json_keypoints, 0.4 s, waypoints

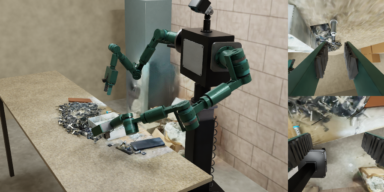R 444 -443 107, 26 4 -96, -1 -100 -4, 80. L 638 97 74, 36 -74 -57, 90 43 1, 25. Camera 947 1676 862, -32 -88 -34, -94 34 0
{"right": {"points": [412.7, -447.4, 222.4, 444.5, -392.7, 108.8, 444.0, -492.6, 104.6]}, "left": {"points": [595.3, 186.1, 142.4, 658.6, 107.0, 74.2, 617.5, 87.6, 73.7]}}

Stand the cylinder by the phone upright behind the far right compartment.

{"right": {"points": [412.7, -447.2, 222.2, 444.6, -392.5, 108.7, 443.9, -492.4, 104.4]}, "left": {"points": [535.6, 253.9, 148.8, 598.9, 175.5, 79.6, 556.7, 156.0, 78.7]}}
